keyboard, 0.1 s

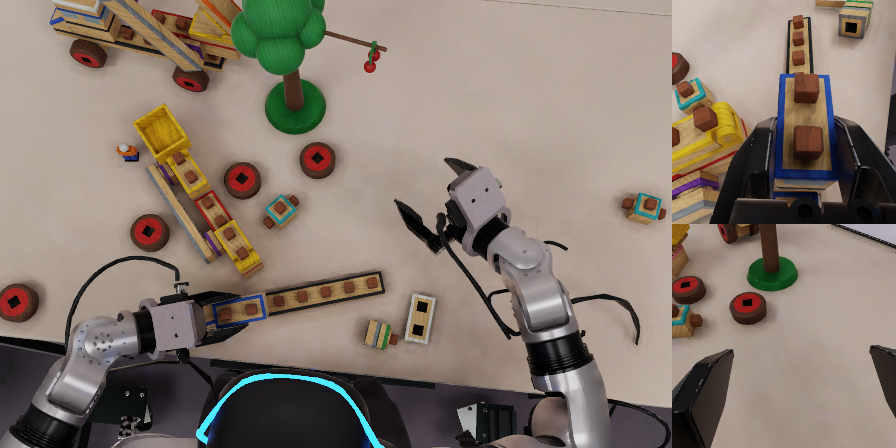R 115 808 277, -59 38 71, 77 0 64, 80. L -125 833 118, 83 49 27, 19 20 -96, 31. Camera 917, 0 96 27, 100 0 0

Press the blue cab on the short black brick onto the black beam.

L> a1 w2 k2 x31
